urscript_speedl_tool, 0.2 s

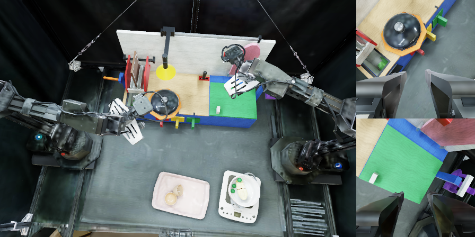R 247 718 418, 15 94 30, 86 -27 42, 34. L -130 742 294, 34 84 41, 55 18 -82, 25. Camera 990, 1 93 38, 100 -1 0

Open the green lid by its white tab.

speedl(in_tool([-0.053, -0.157, 0.077, -0.34, 0.58, 1.06]), a=5) # right
rq_move(111) # right
speedl(in_tool([-0.138, -0.008, -0.040, -0.40, -0.17, -0.35]), a=5) # left
rq_move(145) # left
